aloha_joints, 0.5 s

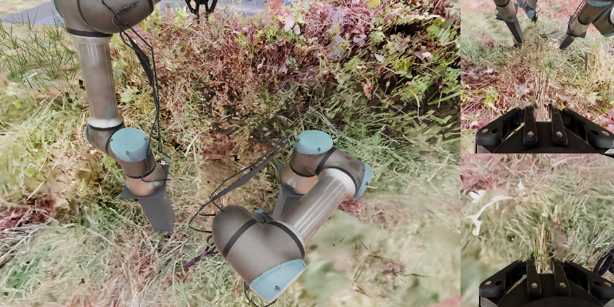R joints 223 -7 131 -211 -100 157, -261 -157 301, 16 8 -98, 40 90 14, 34. L joints 55 -75 60 -75 -90 -46, 555 86 1090, 0 0 -100, -20 98 0, 33. Camera -554 -6 1437, 68 -3 -74, -2 -100 1
[0.963, -1.316, 1.051, -1.302, -1.569, -0.811, 0.37, 3.885, -0.123, 2.284, -3.685, -1.742, 2.748, 0.39]

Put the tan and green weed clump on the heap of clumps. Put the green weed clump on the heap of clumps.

[0.818, -1.507, 1.072, -1.133, -1.569, -0.708, 0.00, 3.797, -0.302, 2.466, -3.730, -1.596, 2.657, 0.00]
